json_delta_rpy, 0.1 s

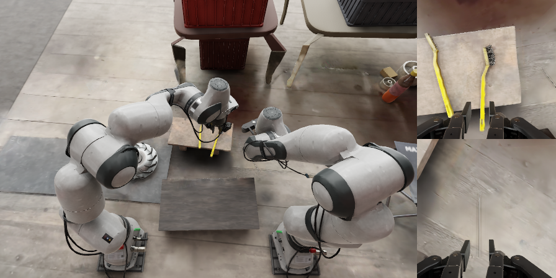R 386 -241 108, 0 0 -100, 45 -89 0, 30. L 456 -36 191, 0 0 -100, -24 -97 0, 28. Camera -108 -17 1210, 46 2 -89, 2 -100 -1

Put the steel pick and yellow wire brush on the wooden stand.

{"right": {"grip": 0.32}}
